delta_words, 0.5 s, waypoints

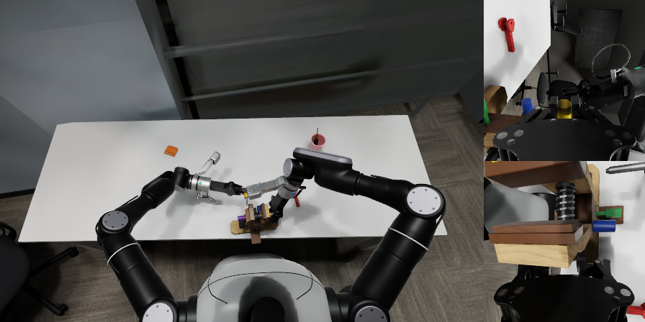R 89 990 251, -29 90 -32, -10 30 95, 28. L -11 986 340, 98 9 -16, 9 -100 3, 15. Camera 1159, -2 90 43, 100 2 0

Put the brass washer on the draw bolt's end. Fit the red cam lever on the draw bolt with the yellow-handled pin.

R left 8 close 28 L right 0 close 15
